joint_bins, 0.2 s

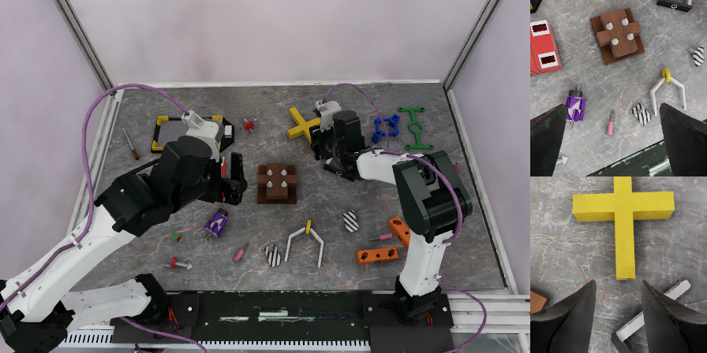R joints 20 110 59 18 -4 -2, 463 -122 62, 77 36 -53, 42 -91 -1, 41. L joints -47 60 70 -49 -15 -25, 215 115 280, 71 -38 -60, -34 -92 18, 84. Camera -172 6 956, 50 3 -86, 1 -100 -3

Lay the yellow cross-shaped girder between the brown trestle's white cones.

126 135 127 128 126 128 121 128 128 128 128 128 128 255
